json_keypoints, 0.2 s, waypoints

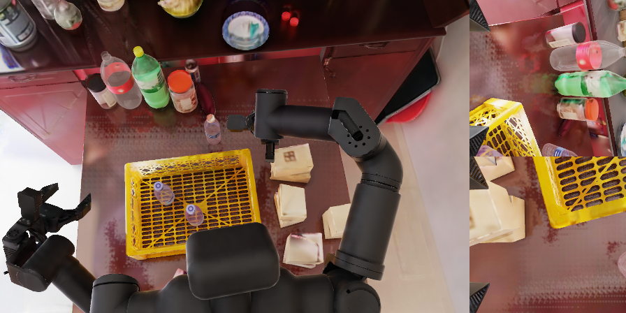R 493 -172 179, 9 -13 -99, 97 -20 11, 103. L 375 449 253, 75 -30 -59, -39 -92 -2, 103. Camera 17 -20 1313, 37 -2 -93, -9 -100 -2
{"right": {"points": [483.1, -156.9, 297.2, 433.6, -159.8, 171.8, 553.1, -184.3, 185.3]}, "left": {"points": [285.4, 484.7, 324.1, 351.2, 392.1, 251.5, 399.1, 505.3, 254.6]}}

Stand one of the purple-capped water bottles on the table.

{"right": {"points": [474.5, -169.8, 293.5, 421.7, -185.0, 170.4, 543.0, -199.4, 181.2]}}
